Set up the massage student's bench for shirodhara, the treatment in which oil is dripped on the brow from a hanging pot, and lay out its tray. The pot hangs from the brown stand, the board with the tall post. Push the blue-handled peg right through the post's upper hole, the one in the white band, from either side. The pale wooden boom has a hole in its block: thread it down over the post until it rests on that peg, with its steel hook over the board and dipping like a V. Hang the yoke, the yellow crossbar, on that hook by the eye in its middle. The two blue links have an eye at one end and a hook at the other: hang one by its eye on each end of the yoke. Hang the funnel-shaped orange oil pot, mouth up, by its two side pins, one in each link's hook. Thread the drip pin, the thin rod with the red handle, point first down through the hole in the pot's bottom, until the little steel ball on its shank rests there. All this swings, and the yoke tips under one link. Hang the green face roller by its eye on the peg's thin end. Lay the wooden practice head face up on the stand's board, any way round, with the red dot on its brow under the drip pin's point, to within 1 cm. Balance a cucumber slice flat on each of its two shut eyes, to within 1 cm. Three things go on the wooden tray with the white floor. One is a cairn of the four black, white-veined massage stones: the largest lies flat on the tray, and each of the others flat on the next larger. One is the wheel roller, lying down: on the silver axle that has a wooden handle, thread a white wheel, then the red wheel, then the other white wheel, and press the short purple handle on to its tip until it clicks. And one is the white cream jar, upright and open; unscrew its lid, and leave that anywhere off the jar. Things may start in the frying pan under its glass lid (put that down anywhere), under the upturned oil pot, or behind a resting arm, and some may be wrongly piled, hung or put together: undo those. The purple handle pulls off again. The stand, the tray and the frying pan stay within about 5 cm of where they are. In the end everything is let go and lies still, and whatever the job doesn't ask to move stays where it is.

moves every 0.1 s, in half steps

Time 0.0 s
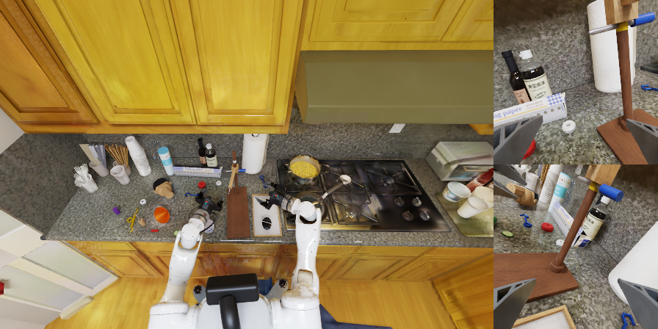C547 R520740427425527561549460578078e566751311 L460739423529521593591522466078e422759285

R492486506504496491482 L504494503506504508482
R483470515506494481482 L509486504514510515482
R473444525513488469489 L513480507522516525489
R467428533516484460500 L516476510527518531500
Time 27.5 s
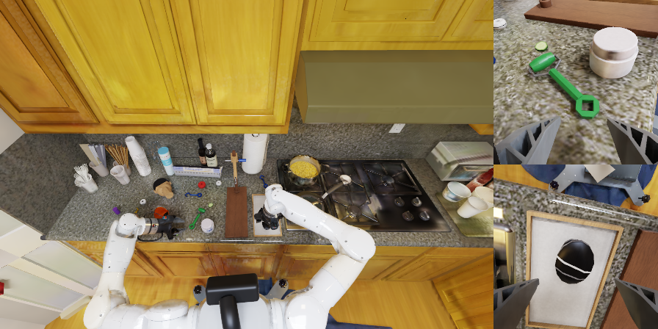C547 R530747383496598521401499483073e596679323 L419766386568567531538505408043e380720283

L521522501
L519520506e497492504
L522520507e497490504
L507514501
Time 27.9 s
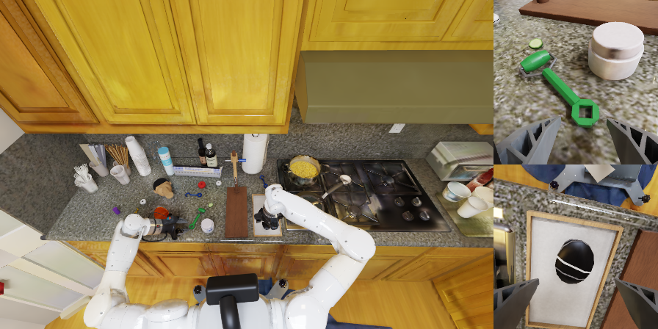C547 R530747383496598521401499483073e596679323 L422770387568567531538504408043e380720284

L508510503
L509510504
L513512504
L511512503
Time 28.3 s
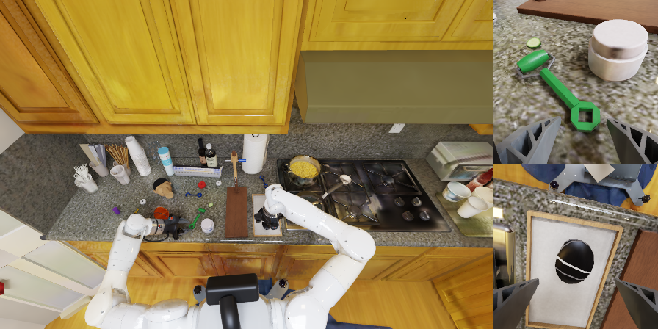C547 R530747383496598521401499483073e596679323 L424771388568567531538504408043e380720285

L511512503
L511512503e499496503
L506508504500500500460e496492502
L500504500499500503460
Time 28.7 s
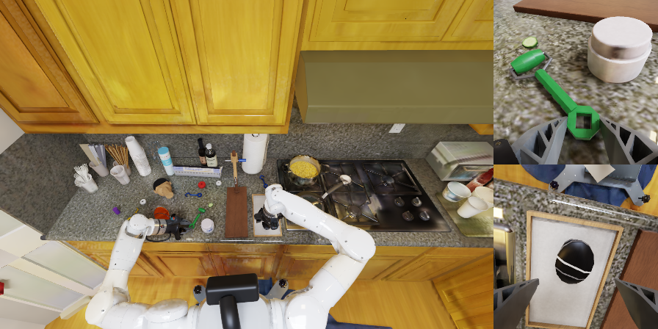C547 R530747383496598521401499483073e596679323 L426773388568567530538504407029e380720285

L499502498500500500471
L499502498500500500472
L499502498500500500472
L498500501500498500472
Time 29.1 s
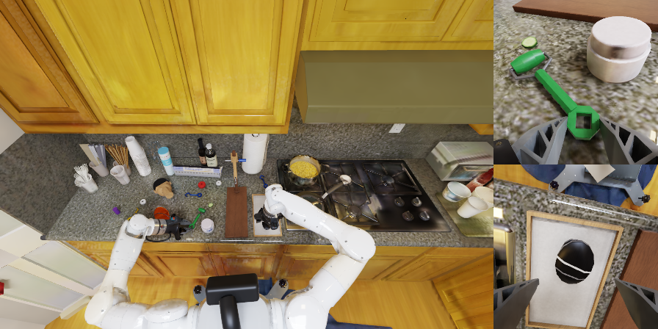C547 R530747383496598521401499483073e596679323 L426773388568567531538504407029e380720285

hold
hold
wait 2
L498478501
L500456500
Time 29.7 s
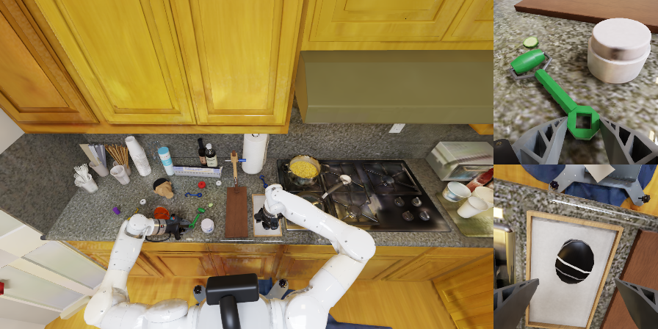C547 R530747383496598521401499483073e596679323 L426772388568567531538503408029e380719285

L505434509496496497490
L512428514490492494490
L525430530481482485490
L537440542473472478490
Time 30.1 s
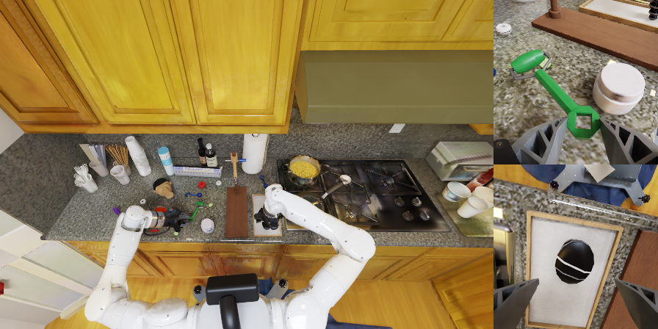C547 R530747383496598521401499483073e596679323 L428758392569566531548490413029e380717289

L541448544469470475490
L536450544469470475490e515492546
L532454540471472479490e511488539
L527462535474476484490
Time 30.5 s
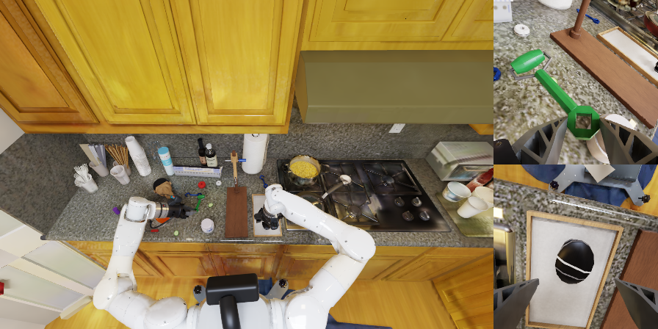C547 R530747383496598521401499483073e596679323 L435749400572561532562463430029e383716298

L530464532478480484490
L527466531480480483490
L520474526482482487490
L509484522480482492490e482416509
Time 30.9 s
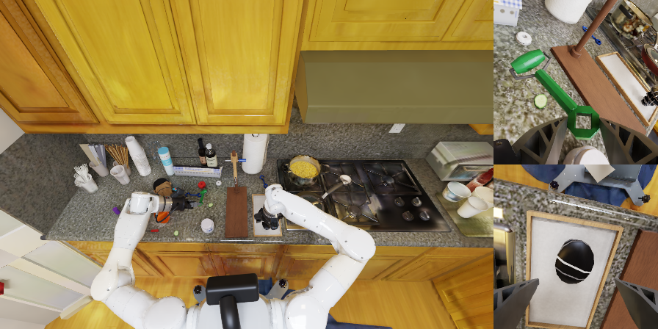C547 R530747383496598521401499483073e596679323 L441741406575556534564447445029e383708302

L508486520481484494490
L510484520483484493490
L514480522482482491490
L515478524479482490490
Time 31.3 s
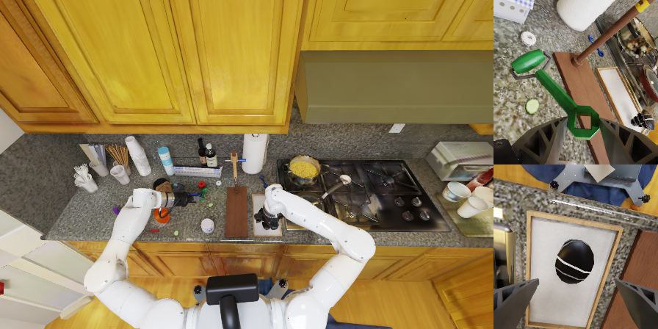C547 R530747383496598521401499483073e596679323 L444737410576555536565435462029e382697304

L516476526479482490490
L516476526479482490490
L518476527481482489490
L520474530478480489490
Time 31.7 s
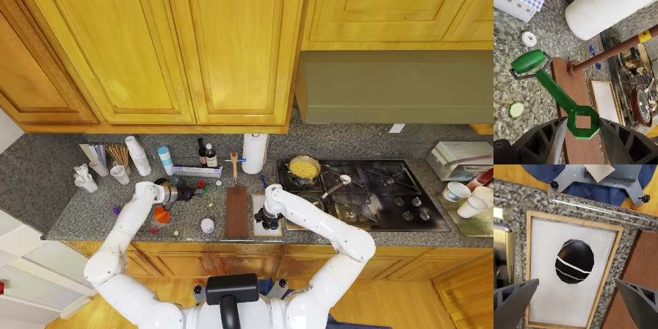C547 R530747383496598521401499483073e596679323 L448731415576553538563424482029e385688309

L521472527480480488490
L516474528484482490490
L515478524484484490490
L515478521485486492490
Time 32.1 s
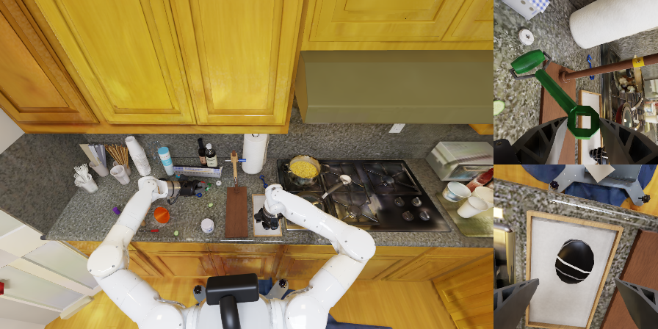C547 R530747383496598521401499483073e596679323 L452726420575552540557418500029e387683312

L514478522486486491490
L514478522486486491490
L511484517490488494490
L510484515493492495490
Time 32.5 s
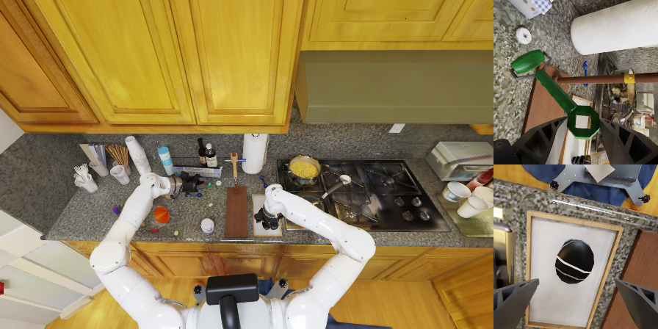C547 R530747383496598521401499483073e596679323 L454723423574552542552416512029e390683314

L511486512491492496490
L513478516490490489490
L514470518491488487490e531616529
L509470518490488485490e537592528
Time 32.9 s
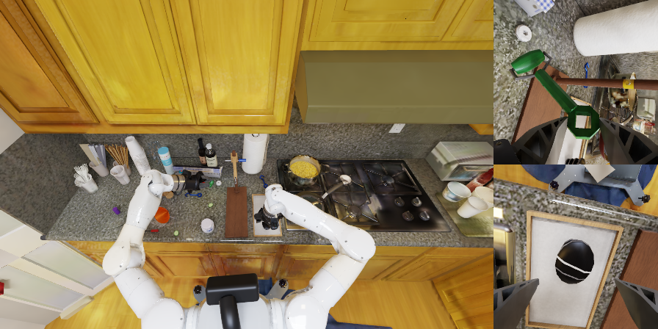C547 R530747383496598521401499483073e596679323 L457721426573554543550416520029e393698319

L506472517489486483490e535566525
L511474517490488485490
L517474520489486488490
L521472523485484488490
